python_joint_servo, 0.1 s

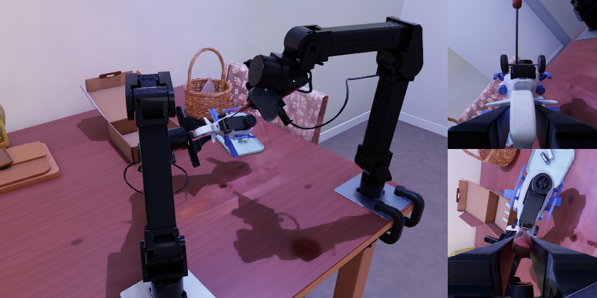R joints 74 87 87 -73 49 -36, 207 -53 252, 78 -3 -62, -61 -24 -75, 17. L joints -24 120 54 59 71 -128, 327 -12 136, -8 -100 -5, -68 9 -72, 24. Camera -486 516 633, 71 -50 -50, -57 -82 0
right.servo_j([1.283, 1.525, 1.513, -1.281, 0.857, -0.634])
right.gripper.move(0.017)
left.servo_j([-0.422, 2.090, 0.942, 1.034, 1.247, -2.235])
left.gripper.move(0.024)

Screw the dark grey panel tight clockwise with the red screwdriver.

right.servo_j([1.232, 1.542, 1.587, -1.325, 0.726, -0.136])
right.gripper.move(0.000)
left.servo_j([-0.425, 2.090, 0.942, 1.038, 1.254, -2.238])
left.gripper.move(0.000)
